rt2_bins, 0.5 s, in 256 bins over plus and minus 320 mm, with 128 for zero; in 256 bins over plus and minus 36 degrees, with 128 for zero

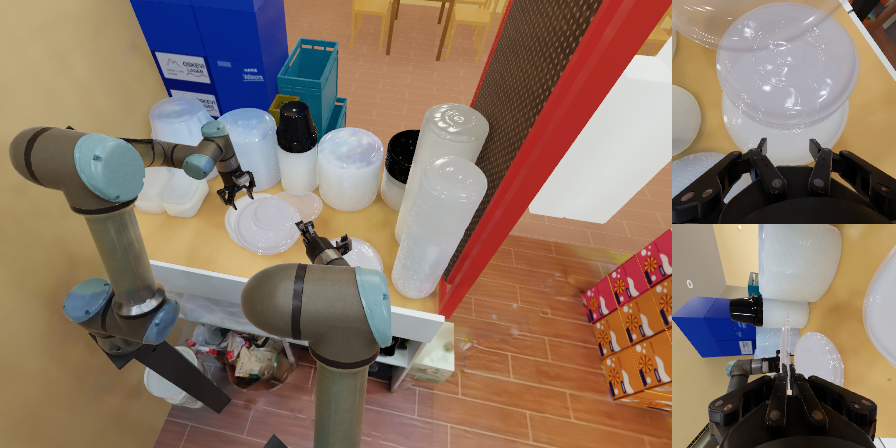R 517 60 188, 37 90 -25, -10 -23 -97, 5. L 536 379 50, -1 -14 -99, -100 8 0, 70. Camera 84 -403 1011, 49 37 -79, 62 -78 2

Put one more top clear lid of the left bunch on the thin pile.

0 126 50 115 139 127 98 254 128 128 128 128 128 128 52
